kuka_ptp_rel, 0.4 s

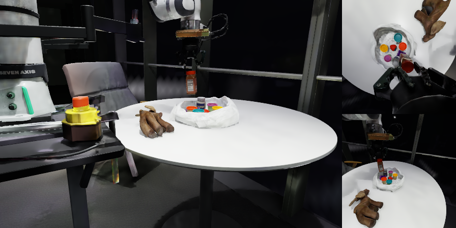R joints 5 30 10 -104 -10 135 -38, 635 158 217, 2 -3 -100, -85 52 -3, 44. Camera 95 -754 296, 42 87 -26, 90 -43 0

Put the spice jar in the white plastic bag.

PTP_REL {A1 -3.29, A2 0.94, A3 -0.83, A4 1.63, A5 0.78, A6 -0.51, A7 -4.68}
GRIP(3.6)
